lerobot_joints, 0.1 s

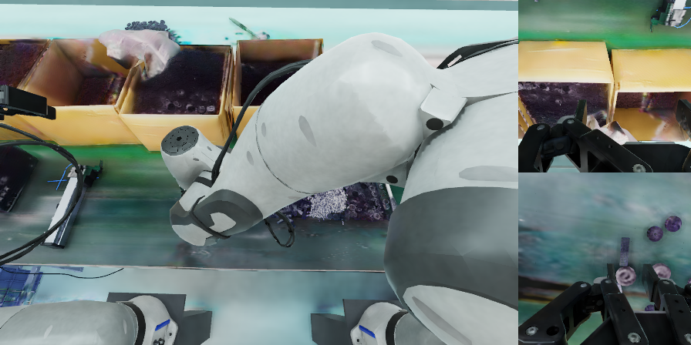R joints 46 27 9 -125 -8 151 55, 311 159 22, 0 0 -100, -13 99 0, 32. L joints 6 -59 16 -159 7 126 15, 346 427 380, 46 0 -89, -2 100 -1, 88. Camera 67 13 713, 46 1 -89, 3 -100 0
{"right_j1.pos": 46.0, "right_j2.pos": 26.5, "right_j3.pos": 9.4, "right_j4.pos": -125.1, "right_j5.pos": -7.6, "right_j6.pos": 150.6, "right_j7.pos": 54.7, "right_grip.pos": 36, "left_j1.pos": 6.0, "left_j2.pos": -59.2, "left_j3.pos": 16.2, "left_j4.pos": -158.7, "left_j5.pos": 7.1, "left_j6.pos": 126.4, "left_j7.pos": 14.6, "left_grip.pos": 100}

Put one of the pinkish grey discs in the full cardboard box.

{"right_j1.pos": 46.3, "right_j2.pos": 27.6, "right_j3.pos": 9.1, "right_j4.pos": -125.0, "right_j5.pos": -8.0, "right_j6.pos": 151.6, "right_j7.pos": 55.1, "right_grip.pos": 36, "left_j1.pos": 6.0, "left_j2.pos": -59.2, "left_j3.pos": 16.2, "left_j4.pos": -158.7, "left_j5.pos": 7.2, "left_j6.pos": 126.4, "left_j7.pos": 14.6, "left_grip.pos": 100}
